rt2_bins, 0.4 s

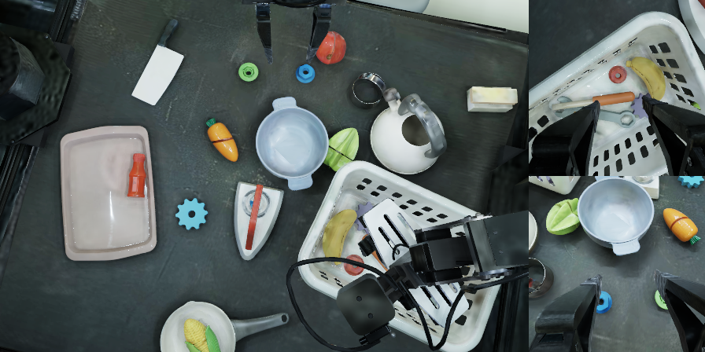R -128 -8 102, 74 15 -66, 24 -97 4, 52. L 159 178 145, 18 -17 -97, -67 -74 1, 42. Camera 171 14 753, -16 -3 -99, -23 97 1

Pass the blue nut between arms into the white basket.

0 129 128 114 119 154 120 35 128 128 128 129 129 129 72
